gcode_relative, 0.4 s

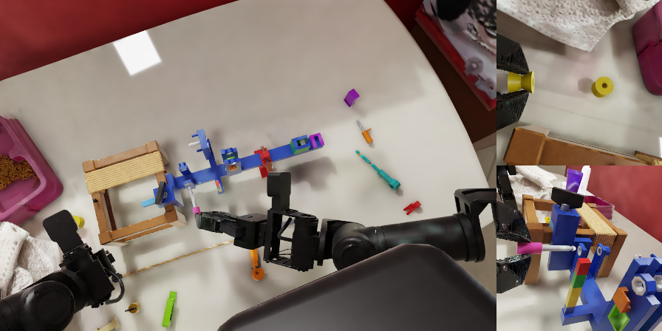R 284 99 125, 50 70 -51, 2 -60 -80, 14. L 273 373 60, 19 31 -93, 25 -94 -26, 21. Camera 168 29 942, 23 -8 -97, -33 -94 0

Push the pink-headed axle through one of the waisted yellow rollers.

T1 G91 G1 X2.9 Y5.1 Z-7.1 A0.3 B0.0 C0.0 S0.0
T2 G91 G1 X0.0 Y0.0 Z0.0 A0.0 B0.0 C0.0 S0.0
